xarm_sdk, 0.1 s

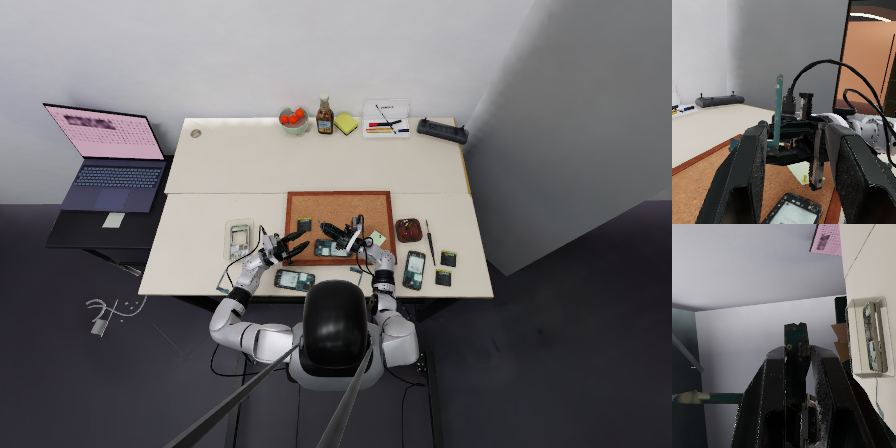R 361 47 142, 50 86 10, -7 15 -99, 14. L 303 103 185, 43 -87 24, -90 -43 8, 33. Camera -46 -2 1002, 44 1 -90, 1 -100 -1
right.set_servo_cartesian([361.2, 47.4, 141.8, -84.4, 7.9, -29.2])
right.set_gripper_position(146)
left.set_servo_cartesian([303.1, 102.5, 185.0, 19.0, -75.0, 97.0])
left.set_gripper_position(340)

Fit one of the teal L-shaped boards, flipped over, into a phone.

right.set_servo_cartesian([352.6, 55.7, 145.9, -77.4, 13.8, -26.3])
right.set_gripper_position(103)
left.set_servo_cartesian([312.0, 97.5, 195.3, 4.8, -70.2, 107.3])
left.set_gripper_position(350)
